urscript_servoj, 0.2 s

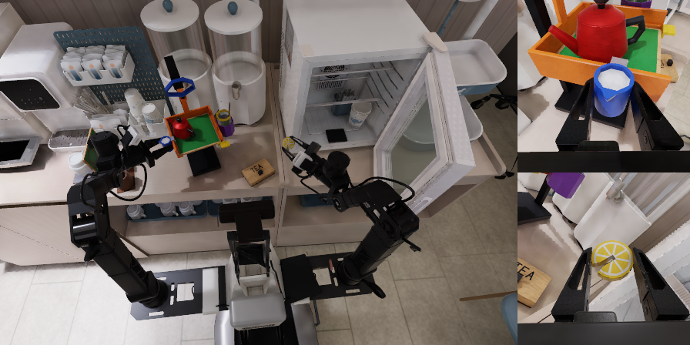R joints 19 94 -25 -70 18 -41, 354 -153 216, 79 61 2, 46 -61 65, 40. L joints 10 103 -58 -22 -64 23, 407 244 207, 55 -81 -21, -83 -55 -3, 34. Camera -162 -17 917, 51 -4 -86, -10 -100 -2
servoj([0.3397, 1.6423, -0.4389, -1.2281, 0.3207, -0.7111]) # right
rq_move(154) # right
servoj([0.1686, 1.7989, -1.0070, -0.3845, -1.1086, 0.4063]) # left
rq_move(170) # left

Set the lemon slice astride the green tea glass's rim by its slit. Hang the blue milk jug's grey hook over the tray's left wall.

servoj([0.3329, 1.6257, -0.5311, -1.1108, 0.4607, -0.8054]) # right
rq_move(255) # right
rq_move(255) # left
